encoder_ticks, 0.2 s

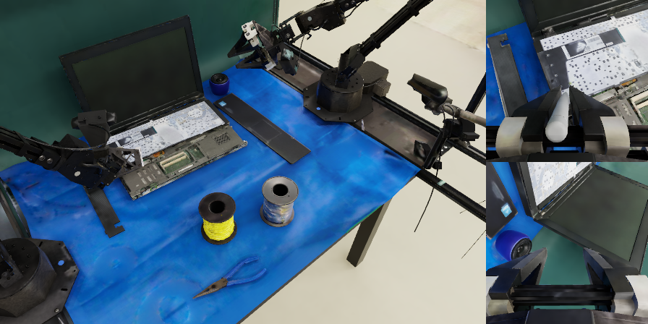R joints -52 -34 68 -79 -20 -36, 198 -233 155, 45 76 -47, 3 51 86, 45. L joints 6 -1 59 96 41 -141, 165 175 59, 70 -38 -61, -46 -89 3, 4. Camera -537 343 747, 52 -43 -73, -63 -77 0
1452,1661,2825,1148,1818,1635,45,2116,2038,2721,3138,2513,442,4

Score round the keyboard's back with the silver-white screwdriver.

1452,1661,2825,1148,1818,1635,45,2097,2045,2752,3177,2543,389,0
